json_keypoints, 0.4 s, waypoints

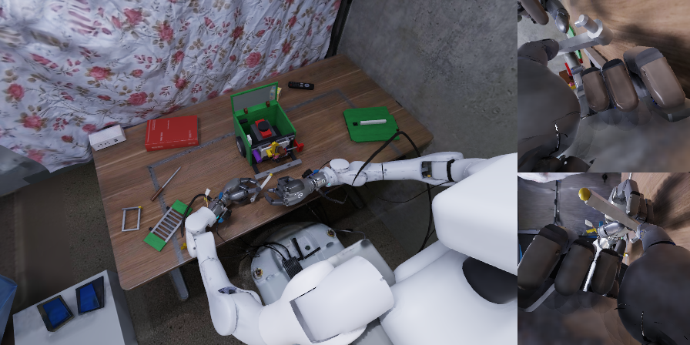R 404 115 80, 76 61 -22, 41 -72 -56, 23, tips -61 -145 231, -61 -177 229, -25 -142 141, -5 -144 132, 11 -151 128. L 434 133 85, -49 -87 -5, 70 -36 -62, 9, tips -65 154 212, -66 175 216, -35 149 126, -22 154 116, -3 163 109. Camera 30 341 963, 46 -23 -86, -45 -89 0
{"right": {"points": [312.0, 42.4, 106.8, 394.8, 130.6, 92.0, 412.3, 99.8, 68.1], "thumb": [-61.2, -145.4, 230.7], "index": [-60.8, -177.4, 229.1], "middle": [-25.0, -142.1, 141.5], "ring": [-5.2, -143.6, 131.6], "little": [11.1, -150.9, 128.0]}, "left": {"points": [492.6, 237.3, 90.3, 444.3, 127.5, 75.7, 424.1, 137.8, 93.9], "thumb": [-65.4, 154.0, 212.1], "index": [-66.4, 174.6, 216.3], "middle": [-34.9, 149.4, 125.5], "ring": [-21.6, 153.7, 116.2], "little": [-2.6, 162.6, 108.5]}}

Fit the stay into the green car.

{"right": {"points": [312.1, 42.7, 107.3, 394.5, 131.6, 93.0, 412.9, 99.2, 67.9], "thumb": [-61.0, -145.9, 230.6], "index": [-60.4, -176.5, 228.8], "little": [11.0, -151.0, 127.9]}, "left": {"points": [497.9, 229.5, 91.3, 446.4, 121.4, 79.0, 432.4, 128.5, 91.3], "thumb": [-65.5, 153.8, 212.1], "index": [-66.6, 175.0, 216.4]}}
